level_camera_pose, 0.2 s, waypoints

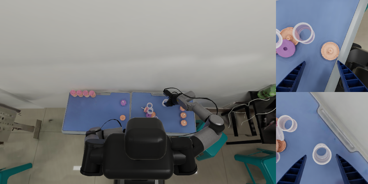R 252 1260 398, -29 92 25, 65 0 76, 65. L 85 1313 179, 46 87 19, 37 1 -93, 71. Camera 1364, -1 93 36, 100 1 0
R563815350471592525565500576065 L521828295546587519537501407071

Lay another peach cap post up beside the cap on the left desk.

R563815350471592525565500576066 L523829293547587518535501406071
